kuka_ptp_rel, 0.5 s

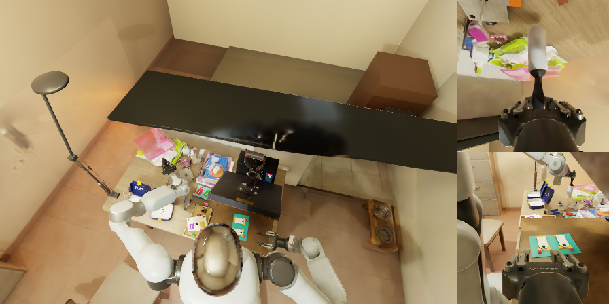R joints -134 42 63 125 25 7 -57, 192 -198 174, 30 81 -49, 94 -35 1, 41. L joints 2 -43 69 -86 87 21 70, 692 379 185, 81 48 -33, -51 86 1, 24. Camera -101 -20 1455, 56 -2 -83, -2 -100 1

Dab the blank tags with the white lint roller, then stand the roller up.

R: GRIP(41.7)
L: PTP_REL {A1 3.82, A2 -1.26, A3 -2.50, A4 2.52, A5 1.96, A6 0.40, A7 -1.03}
L: GRIP(0.0)
